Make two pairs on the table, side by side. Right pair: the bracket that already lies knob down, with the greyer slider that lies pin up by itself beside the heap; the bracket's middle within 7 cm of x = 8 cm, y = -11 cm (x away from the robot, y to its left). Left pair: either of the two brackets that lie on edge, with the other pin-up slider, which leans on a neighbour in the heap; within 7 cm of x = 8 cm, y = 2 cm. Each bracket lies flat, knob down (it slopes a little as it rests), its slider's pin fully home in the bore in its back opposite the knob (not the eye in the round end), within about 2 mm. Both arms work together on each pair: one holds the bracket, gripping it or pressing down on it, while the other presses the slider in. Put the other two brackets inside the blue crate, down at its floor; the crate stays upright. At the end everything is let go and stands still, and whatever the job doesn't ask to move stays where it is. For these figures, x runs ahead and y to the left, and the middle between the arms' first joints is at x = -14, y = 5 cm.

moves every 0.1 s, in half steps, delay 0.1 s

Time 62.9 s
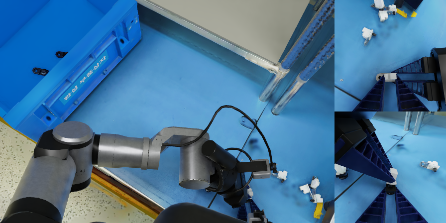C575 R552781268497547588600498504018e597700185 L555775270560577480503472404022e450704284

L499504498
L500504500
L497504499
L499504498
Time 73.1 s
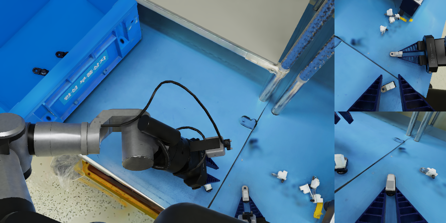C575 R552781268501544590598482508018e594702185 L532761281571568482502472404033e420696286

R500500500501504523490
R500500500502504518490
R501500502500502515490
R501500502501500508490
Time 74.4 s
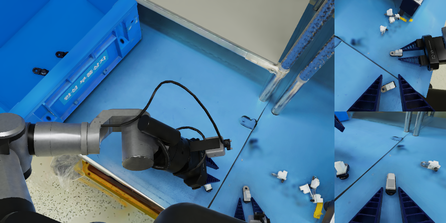C575 R552782268496544590600499504032e596701184 L532761281571568482502472404033e420696286

hold
R501492491
R502488480
R511474463
R520458452
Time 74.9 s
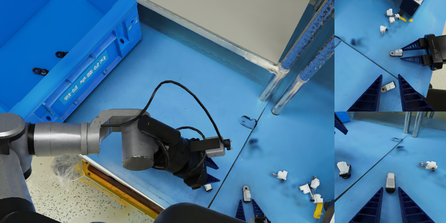C575 R553779266496544590600499505032e598698183 L532761281571568482502472404033e420696286

R541444464
R554432478
R551438490
R539450492
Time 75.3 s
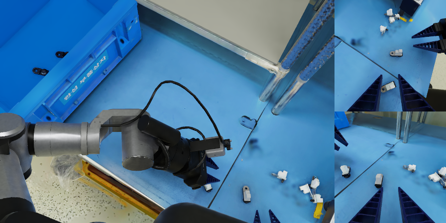C575 R562768259497544590600499505032e605686179 L532761281571568482502472404033e420696286

R525468494
R516480497
R506490498
R502496499
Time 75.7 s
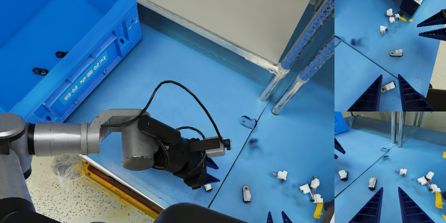C575 R567762258496544590600499504032e609678178 L532761281571568482502472404033e420696286

hold
hold
hold
hold
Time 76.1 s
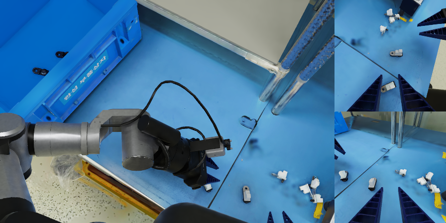C575 R567761258496544590600499505032e609677178 L532761281571568482502472404033e420696286

hold
hold
hold
hold
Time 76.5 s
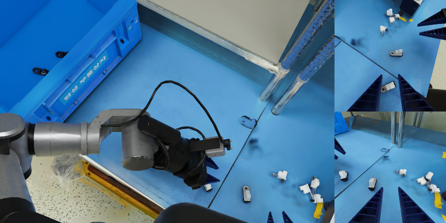C575 R567761258496544590600499504032e609677178 L532761281571568482502472404033e420696286

hold
hold
hold
hold
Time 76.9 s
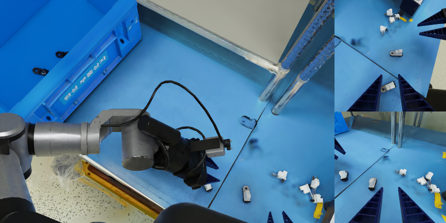C575 R567761258496544590600499504032e609677178 L532761281571568482502472404033e420696286

done
